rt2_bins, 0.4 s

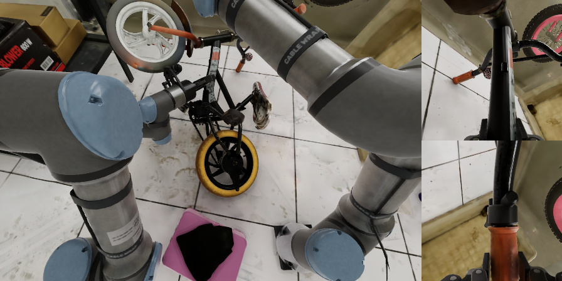R 742 -330 390, 28 -82 -50, 84 -5 55, 33. L 616 -32 214, 68 -69 -24, -32 -57 75, 32. Camera 76 -9 741, 44 -3 -90, -3 -100 2

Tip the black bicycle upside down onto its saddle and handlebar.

0 126 108 119 142 127 128 254 126 116 136 142 128 127 255
